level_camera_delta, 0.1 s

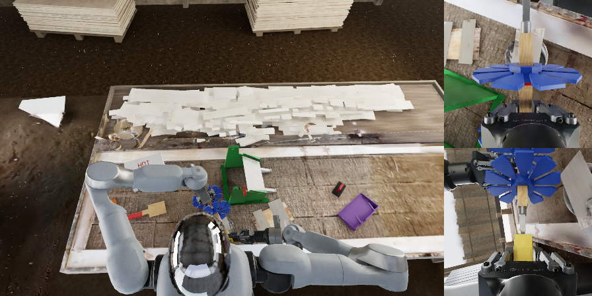R 44 1180 286, -95 31 5, 30 94 -15, 32. L -36 1236 461, 22 97 -2, -87 19 -45, 22. Camera 1412, 1 84 55, 100 -2 0

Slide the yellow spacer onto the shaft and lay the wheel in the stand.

R491506523501500500468 L500500500500500500478
